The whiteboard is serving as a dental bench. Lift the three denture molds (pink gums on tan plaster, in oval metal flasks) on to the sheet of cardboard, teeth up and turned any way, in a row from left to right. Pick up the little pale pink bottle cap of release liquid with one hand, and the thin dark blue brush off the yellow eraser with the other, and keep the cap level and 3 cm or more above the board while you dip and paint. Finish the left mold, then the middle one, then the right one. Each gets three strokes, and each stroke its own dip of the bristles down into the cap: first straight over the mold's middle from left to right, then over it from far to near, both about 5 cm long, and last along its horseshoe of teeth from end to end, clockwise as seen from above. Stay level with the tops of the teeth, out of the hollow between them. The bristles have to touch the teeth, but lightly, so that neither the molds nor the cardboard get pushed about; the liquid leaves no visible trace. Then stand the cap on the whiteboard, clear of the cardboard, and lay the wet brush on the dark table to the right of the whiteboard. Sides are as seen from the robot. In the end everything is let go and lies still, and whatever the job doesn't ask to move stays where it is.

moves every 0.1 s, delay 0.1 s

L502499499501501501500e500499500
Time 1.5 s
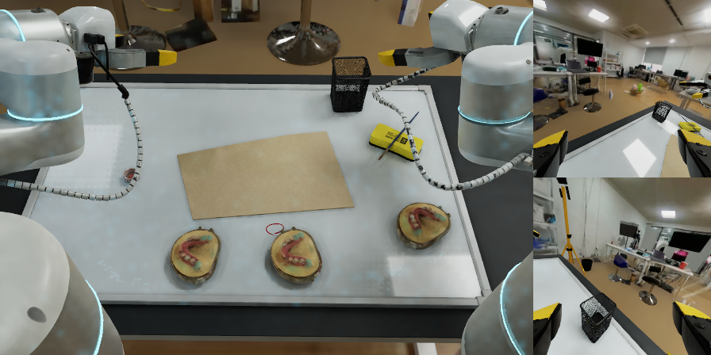C550 R565649473444535575574480565134e644597327 L442647464562536570577490437135e358588320

L509495497503504503500e500498500
L519490493506509506500e500495500
L529486488509514510500e500491500
L536484483511517513500e501489500
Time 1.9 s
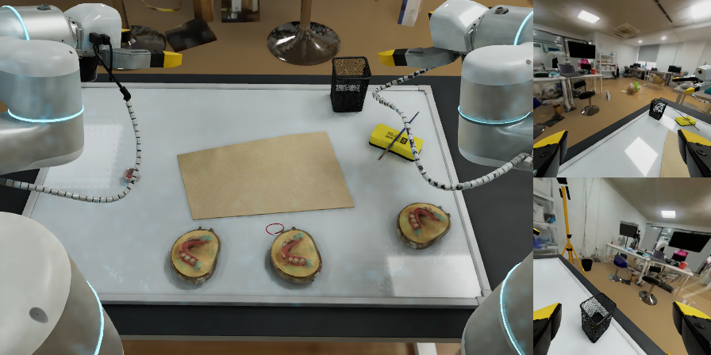C550 R565649473444535575574480565134e644597327 L447645462566536566571499429135e358586320

L543484476513521515500e501487500
L549487468515524517500e501485499
L552491461516527519500e501484499
L555498451517530521500e502482499
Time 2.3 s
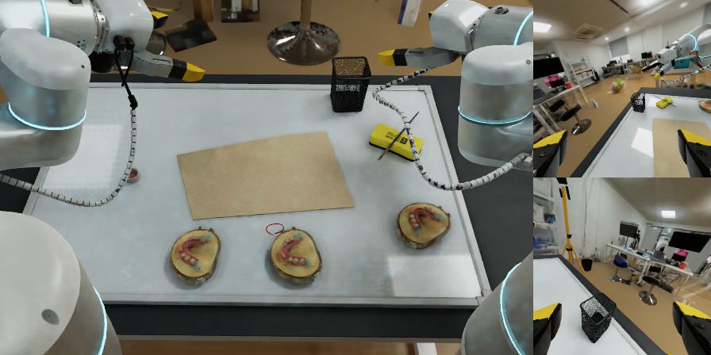C550 R565649473444535575574480565134e644597327 L465639451576540551542530414135e359581320

L550506446517532522500e502481499
L547515438516533524500e503480499
L538524434516534525500e503480499
L530532431515535525500e504479499
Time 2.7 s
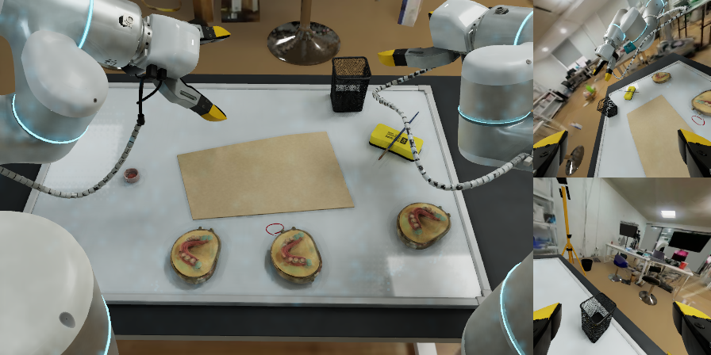C550 R565649473444535575574480565134e644597327 L485644428578558526484557419135e360574320

L518538432514535525500e504479499
L507542433513535526500e505480499
L495544437511533526500e505480499
L484544444510532525500e505481499
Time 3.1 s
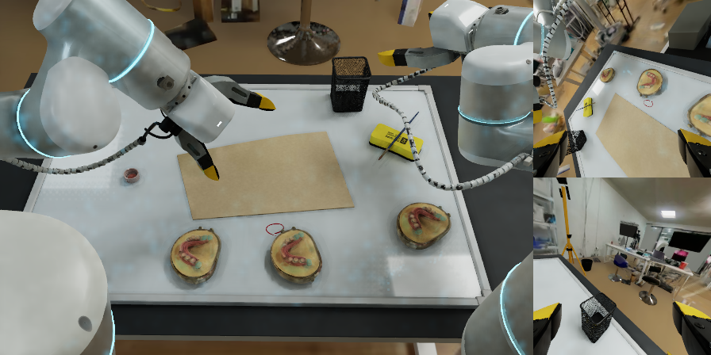C550 R565649473444535575574480565134e644597327 L490661400558581504428553455135e362566320

L476542452509530524500e505482499
L470539459507527523500e505484499
L467533467506525521500e505485500
L466527475505521519500e505486499
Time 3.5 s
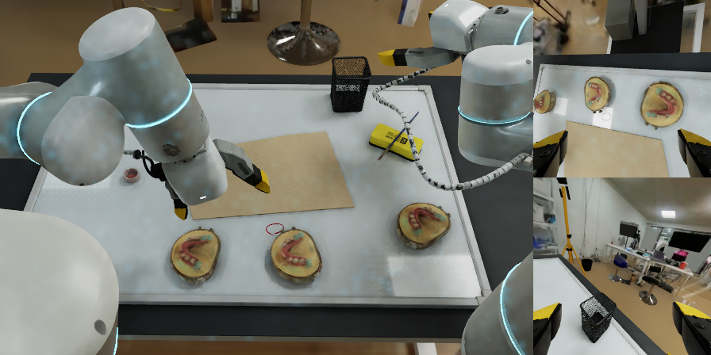C550 R565649473444535575574480565134e644597327 L478679382526597497403526498135e364559320

L468522481504517517500e504488500
L474516487503514513500e504491500
L481510491502511509500e503493499
L488505495501506506500e502496499
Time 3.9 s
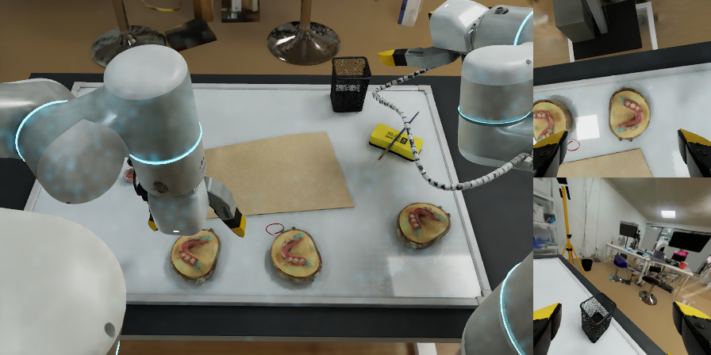C550 R565649473444535575574480565134e644597327 L466688375504600499402504522135e365555320

L495502498501502502500e501498500
L500499500
hold
hold
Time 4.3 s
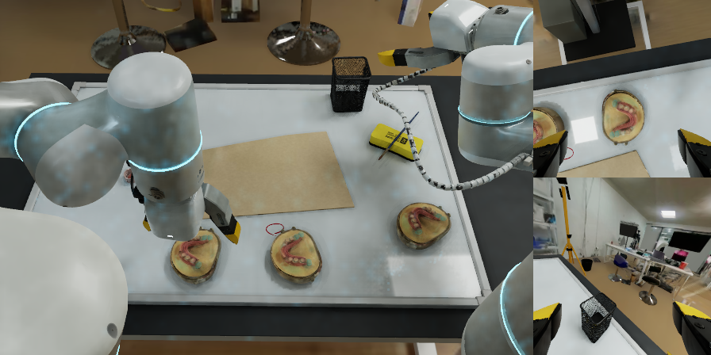C550 R565649473444535575574480565134e644597327 L464688374500600500403500525135e366554319

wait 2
R497499498500499499500e500497500
R489496493501494495500e500488500
R477494484503488489500e500475500
R469497473503484484500e499463499
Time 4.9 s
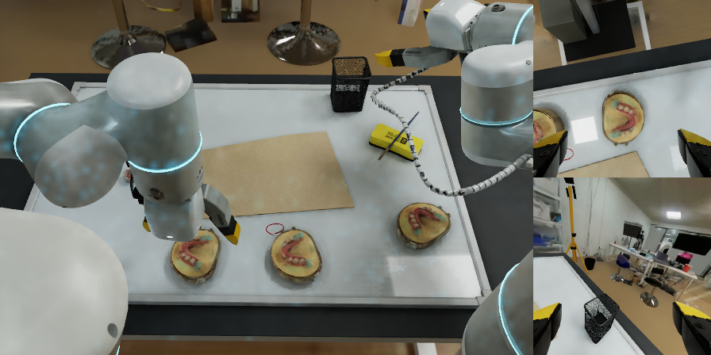C550 R561648472441537572568475569134e644593327 L464688374500600500403500525135e366554319

R459504459501478479500e497453499
R459517446499475475500e494446499
R469532436498474471500e489441498
R479546423494473469500e484438498
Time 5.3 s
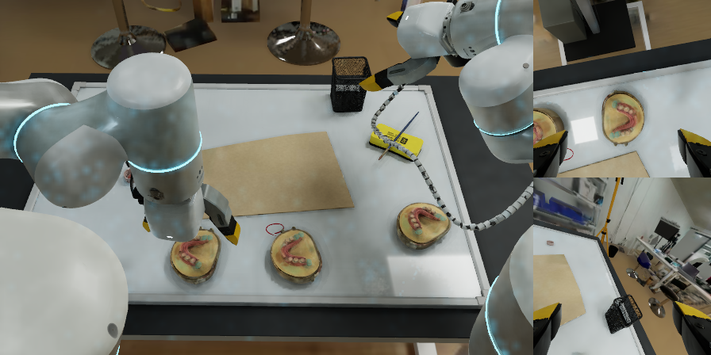C550 R546651454436556552532457585134e642575326 L464688374500600500403500525135e366554319

R495557414491473467500e479438498
R516560413490475465500e475440498
R535558415488479466500e472445498
R550550421488482467500e471450498
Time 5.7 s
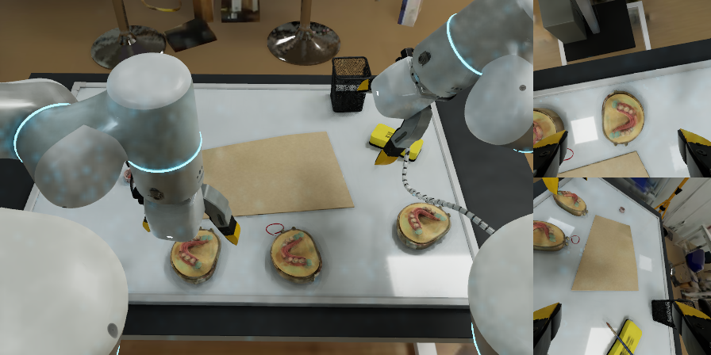C550 R546673420457588522478467592134e634551326 L464688374500600500403500525135e366554319

R558540430489485470500e472457498
R555527443491488475500e475466498
R546517458493492481500e480475498
R528508475496495489500e488485499
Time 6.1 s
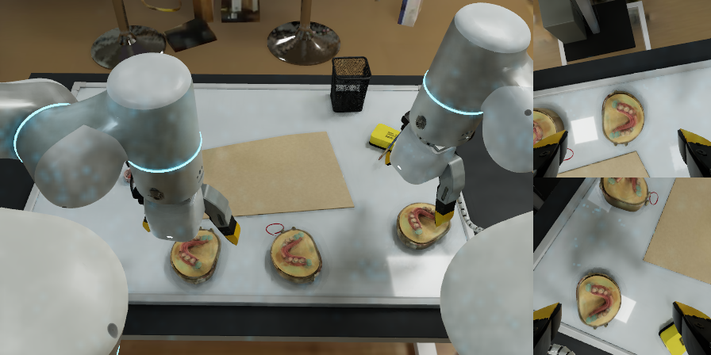C550 R567688394493600503451494587134e624535325 L464688374500600500403500525135e366554319

R512503490499498496500e495494499
R503501497
hold
hold
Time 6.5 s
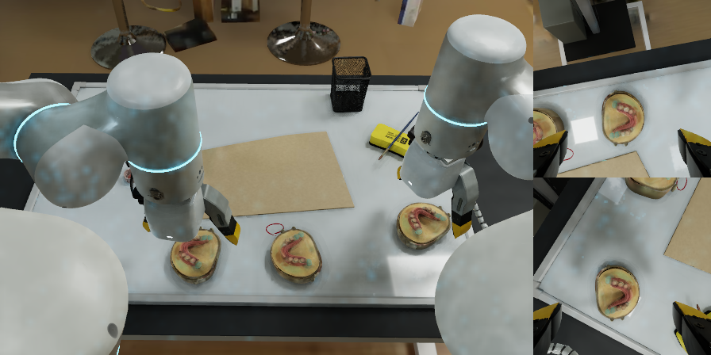C550 R572689390500600500449499586134e621531325 L464688374500600500403500525135e366554320

hold
L499513500e500507509
L499536498e500521521
L499543494e501526525
L499528493e502516517
L500510497
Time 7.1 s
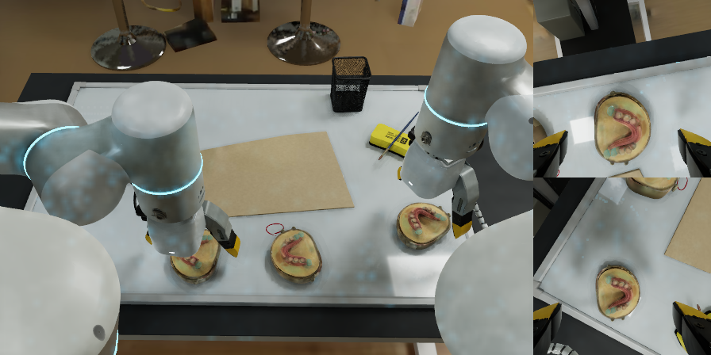C550 R572689390500600500449499586134e621531325 L463699373500600501403500525135e366560325

hold
hold
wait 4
R500512499e499507511
R499535498e500521530
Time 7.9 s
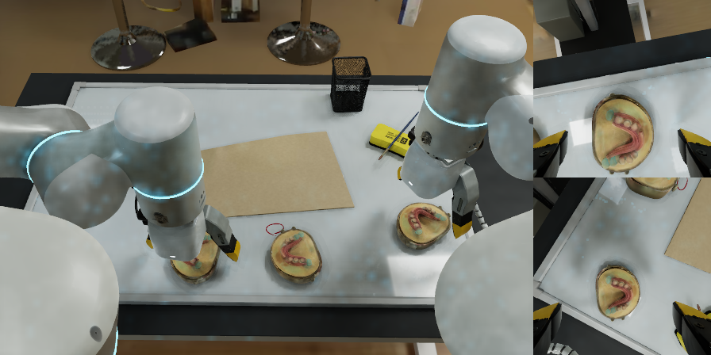C550 R572690390499600501449499586134e621532326 L463700373500600500403500525135e366561326

R499543495e499527536
R501528495e498517523
R503510498
R501502501
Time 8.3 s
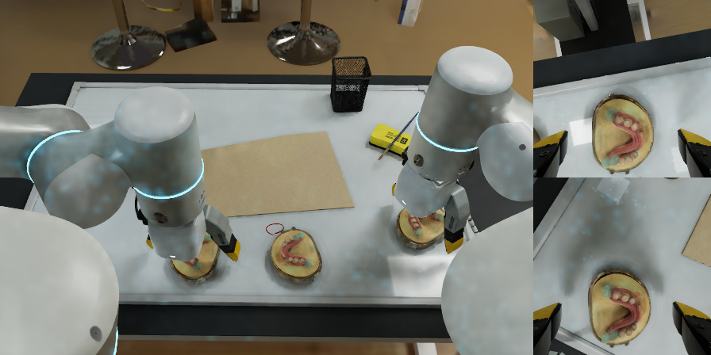C550 R572701389499600500448499586134e621538335 L463700373500600500403500525135e366561326

hold
hold
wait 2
R500500500500499500460 L500500500500500500460
R500500500500499500460 L500500500500500500460
